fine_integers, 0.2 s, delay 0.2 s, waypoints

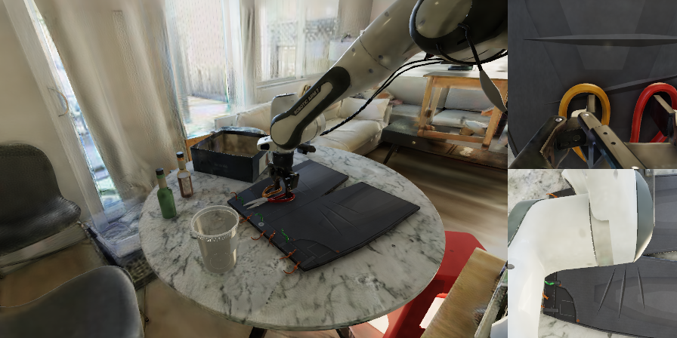R 670 -27 27, -1 0 -100, -100 3 1, 57. Camera 112 516 515, 72 -53 -45, -61 -79 -3
67002,-2721,2701,21816,-22536,-108,5715

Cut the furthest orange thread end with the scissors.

67097,-4945,2726,21852,-22580,-39,6449
